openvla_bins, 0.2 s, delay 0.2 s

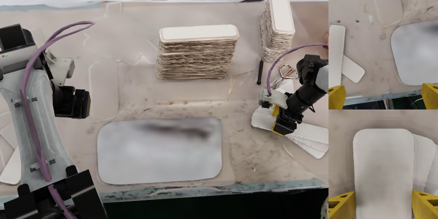R 348 38 928, -33 54 77, 27 -73 63, 57. L -231 -3 679, 0 23 97, 100 6 -2, 77. Camera 769, 0 -63 -78

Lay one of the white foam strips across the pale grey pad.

119 122 119 128 132 135 140 111 131 144 126 129 130 206
